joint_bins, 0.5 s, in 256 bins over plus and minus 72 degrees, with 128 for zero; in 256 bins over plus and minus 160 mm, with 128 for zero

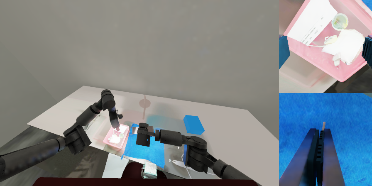R joints 147 -112 5 59 37 -84 -103, 365 -5 25, 31 2 -95, 6 -100 0, 1. L joints -130 -96 140 -94 -31 123 5, 374 189 146, 0 1 -100, -92 -40 0, 74. Torso joints 194. Base. Camera 56 1 701, 78 2 -62, 1 -100 -2

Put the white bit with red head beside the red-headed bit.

129 144 132 156 129 116 132 0 128 128 128 128 128 128 128 255 128 128 128 128
